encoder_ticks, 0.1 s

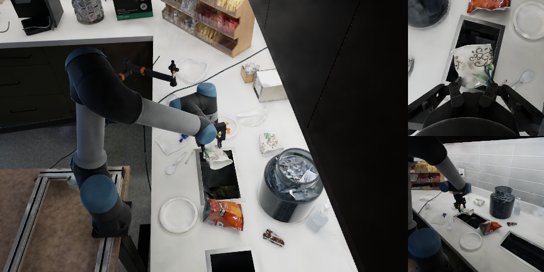R joints -152 -73 117 -130 -106 102, 405 287 75, 7 -27 -96, -96 -29 1, 62. Camera 327 -510 1128, 4 64 -77, 100 -4 1
317,1214,3374,574,839,3205,62

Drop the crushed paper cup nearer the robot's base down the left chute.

285,1218,3461,439,829,3069,22
